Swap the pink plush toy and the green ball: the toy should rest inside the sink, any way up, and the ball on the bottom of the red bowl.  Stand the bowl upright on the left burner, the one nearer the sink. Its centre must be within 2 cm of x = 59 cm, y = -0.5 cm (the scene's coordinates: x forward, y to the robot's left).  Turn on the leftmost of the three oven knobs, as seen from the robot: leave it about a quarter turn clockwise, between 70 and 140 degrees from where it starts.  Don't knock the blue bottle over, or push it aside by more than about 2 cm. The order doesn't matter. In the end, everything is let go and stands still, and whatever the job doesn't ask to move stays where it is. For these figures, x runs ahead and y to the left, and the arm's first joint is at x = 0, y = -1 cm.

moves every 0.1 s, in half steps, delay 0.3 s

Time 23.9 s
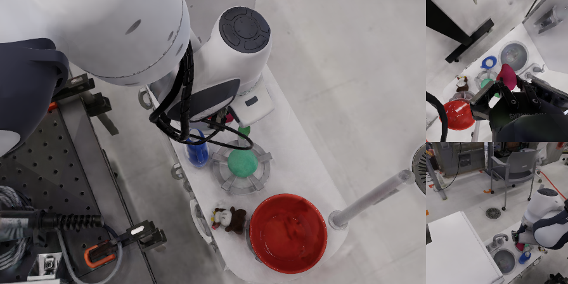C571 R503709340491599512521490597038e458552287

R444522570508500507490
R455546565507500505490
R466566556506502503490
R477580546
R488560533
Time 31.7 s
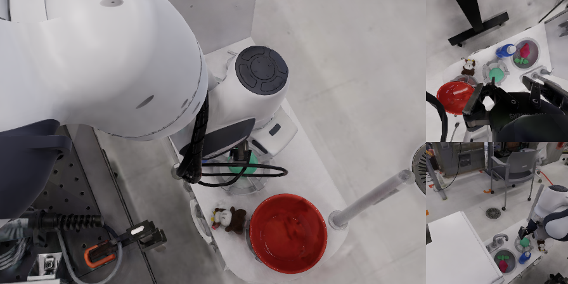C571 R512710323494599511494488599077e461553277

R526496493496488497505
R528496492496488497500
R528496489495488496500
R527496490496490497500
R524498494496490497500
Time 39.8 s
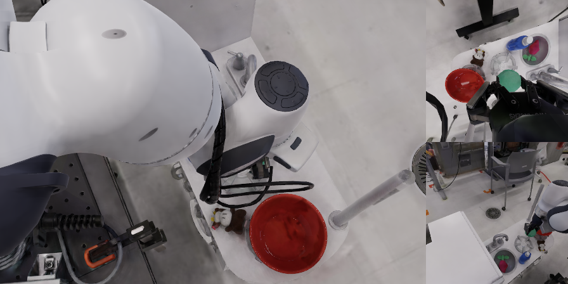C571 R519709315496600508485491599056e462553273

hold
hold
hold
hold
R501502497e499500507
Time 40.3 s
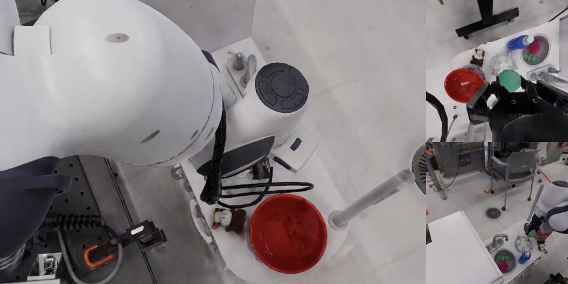C571 R519709315496600509485491599056e462554273

R501508484496500502490e500502509
R501516463493500504490e499508512
R503526437489498506490e499512516
R504534414487498509490e500518521
R505538398485496515490e500522525
R506536392485494515490e498526530
R510532391488492516490e497530533
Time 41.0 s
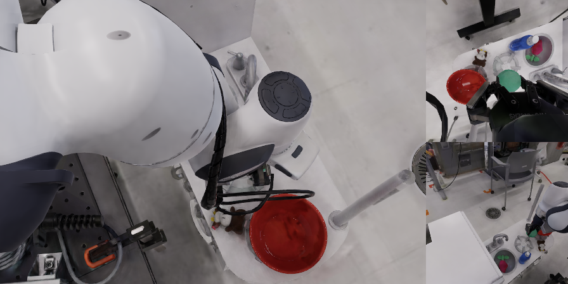C571 R519712311495600507486492599056e462555275

R512526394491492514490e496532536
R518520402495490512490e496532539
R525512410498488510490e494534540
R532504424503486505490e494534540
R541496437505486502490e493534538
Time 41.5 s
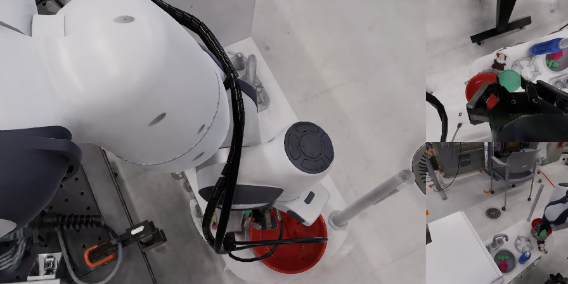C571 R520718291486599502483496599056e462559279

R547490452510484497490e492532536
R554484465511482494490e491530534
R559480478511480492490e492528532
R559476487513480491490e492526527
R556476495512482489490e493524524
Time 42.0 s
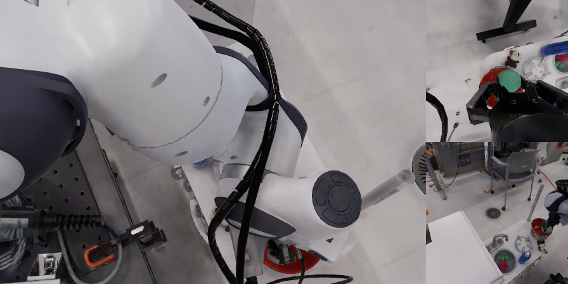C571 R527717279485599505476491597056e460564285

R548478497510484490490e492522520
R539484497507486492490e495518516
R526490493504490495490e497516511
R513496491502494499490e498512505
R504500486
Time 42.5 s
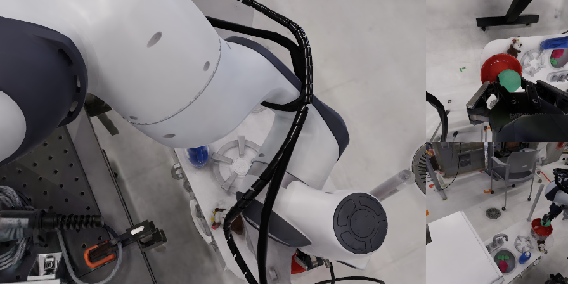C571 R539712279493599514463484592056e459567290

R501500484
R500500482
R498498483
R500498487
R500500491
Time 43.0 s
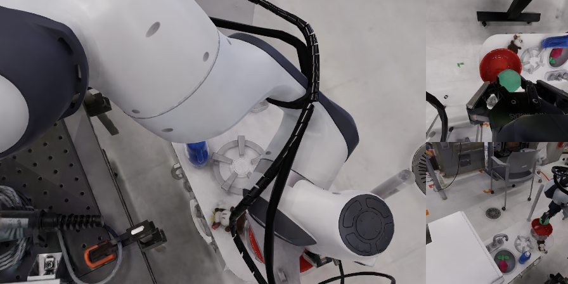C571 R540712280494599515460484590056e459568291

hold
hold
hold
hold
hold
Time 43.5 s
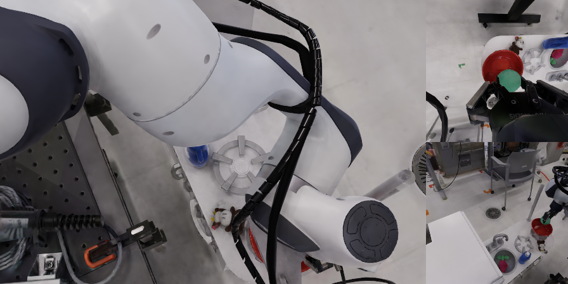C571 R540712278493599515460484590056e459570291

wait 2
R500520500
R498544501
R499566503
R499578503
R504578503
R510556502
R514546504502504495490
R517536507502506495490
R517532507502506495490
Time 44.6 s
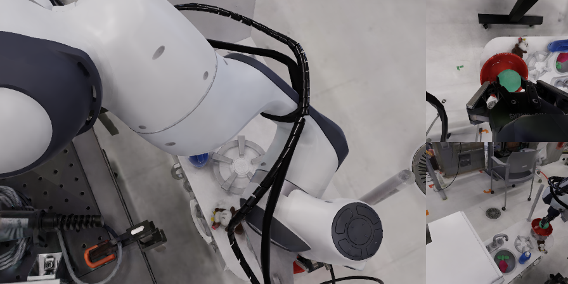C571 R538722278491599513459484590056e459578291

R517530507502506495490e506524469
R516528505502506495490e508520468
R514526501502504495490
R515524499502504495490
R515522499500504496490
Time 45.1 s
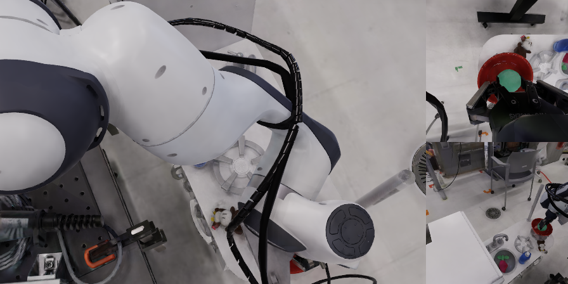C571 R538728279491599514459484590056e458584289

R515520499500504496490
R513514500500504496523
R513510500500504496523
R512506498500504496523
R514502497499502494515
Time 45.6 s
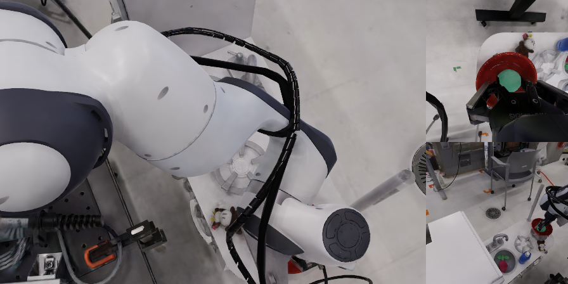C571 R538732280491599515460483590056e459587286

R512502498499502494506
R512502498
R508502498
R505498497
R504496498
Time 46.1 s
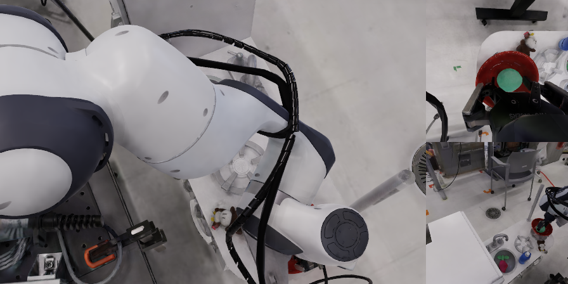C571 R539733280493599515460484590078e459588286

R501496502
R499496503
R497496504
R496496502
R498496501
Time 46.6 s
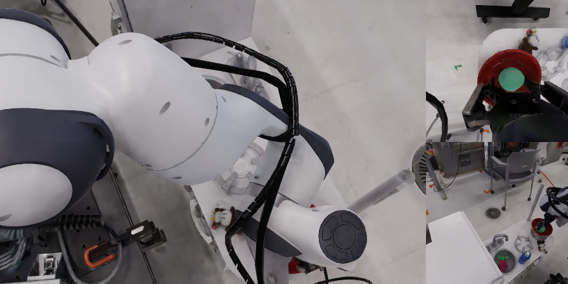C571 R540733279494599515460484590078e459588285

R497496499
R497496499
R496498500
R495498498
R495500498
R495500498
R495500498
R495498498
R496498500
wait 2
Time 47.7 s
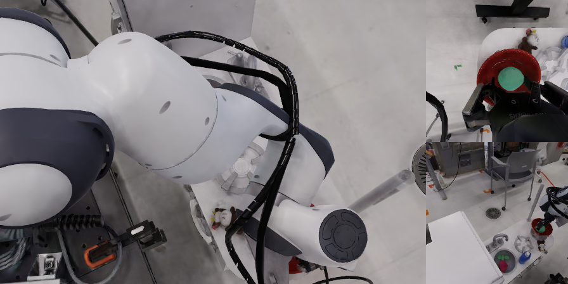C571 R540733279494599515460484590078e459588285

hold
hold
R503476496
R504452491
R510422476501500502495
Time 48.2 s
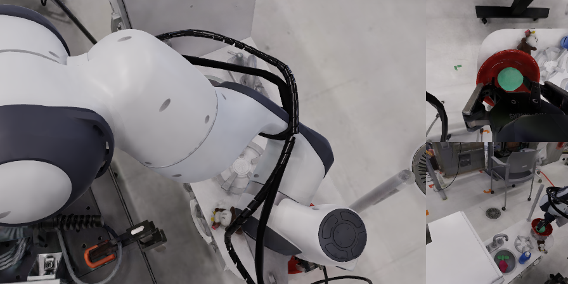C571 R539733280494599515460484590078e459587285

R516400462504500503495
R520414440510498506481
R519436429514498509485
R519462424516498509488
R512484442513496507500
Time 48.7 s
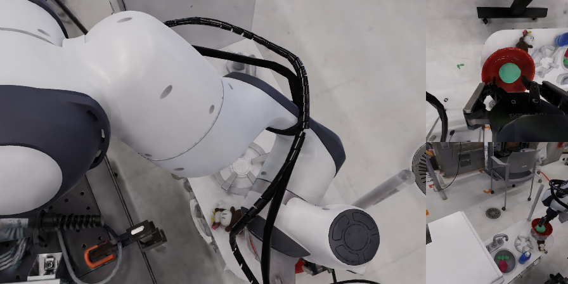C571 R542724277495599515462484591071e460580285

R517496455512496505489
R521500471509494504489
R525502478509494504493
R527506479508494502500
R525512478508494502500
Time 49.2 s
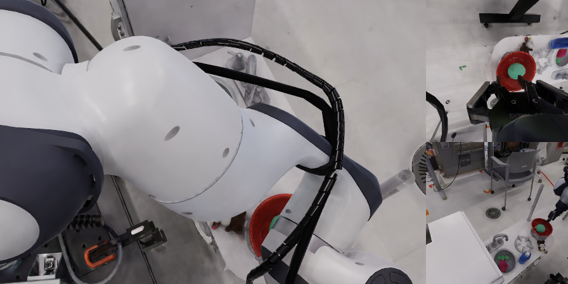C571 R544716265491597521463477590050e463575277

R519516481505494502500
R517518482505494502495
R518518483505494502495e501540459
R520516483505494502500e500542457
R520514483507496501500
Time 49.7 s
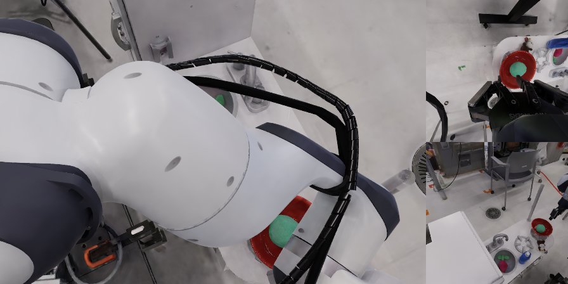C571 R546714261489596524464473589046e464576272

R520514487507500501500
R517516493
R513516500
R511516503
R511516503
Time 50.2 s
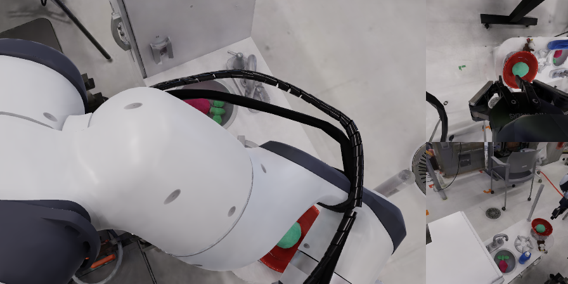C571 R547714258489596526463472588042e464578268

R514512501
R522502502
R528492506
R528484510
R521486509
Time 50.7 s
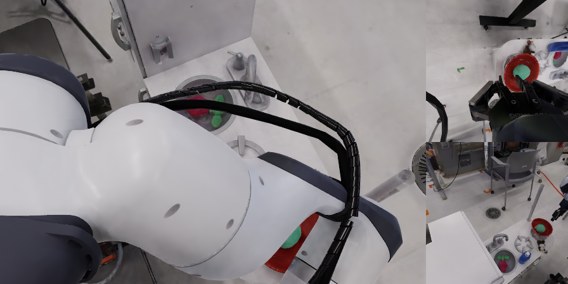C571 R545718257486595527463470588042e464581267

R510492506
hold
R495502498
R495502498
R495502498
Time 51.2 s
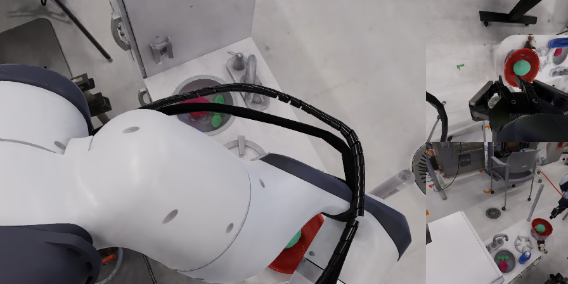C571 R549716259488595528462470588042e464582266

R496500497
hold
hold
hold
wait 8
R500516504
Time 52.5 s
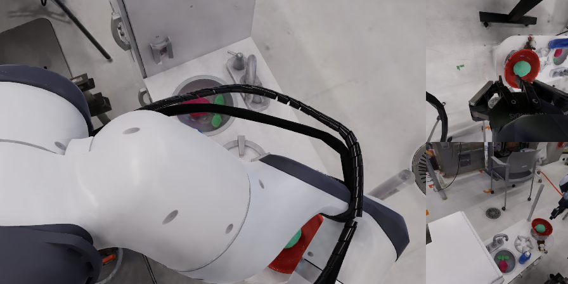C571 R549717258488595528462470588042e463583266

R498536508
R496552514
R498564517
R503564519
R511558517
R515550515
R518542513
R518536513
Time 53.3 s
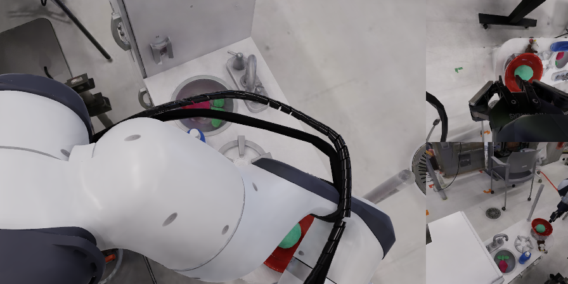C571 R545723260486595527462469587042e463587265

R519528510
R518528509e490538476
R516530509e489538474
R515530508502502495500
R516526505502504495460
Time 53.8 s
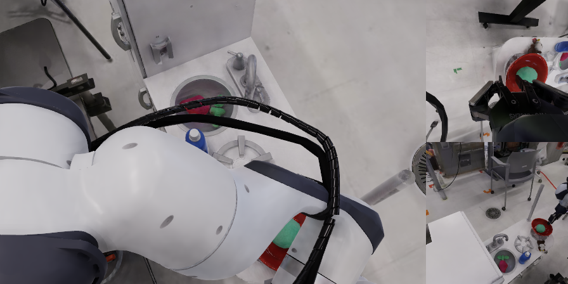C571 R545728261486595527462470587042e461592265

R518522504502504495460
R516518505500504496461
R517516507500504496471
R516514505500502496481
R514514506500502496490
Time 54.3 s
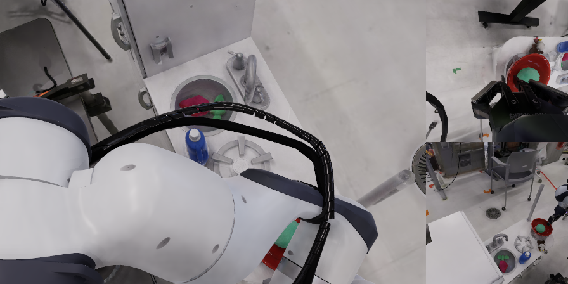C571 R544730261486595527461470587024e461594263

R514514504500502496492
R512512505500502496492
R510512506500502496492
R510510506
R510510506
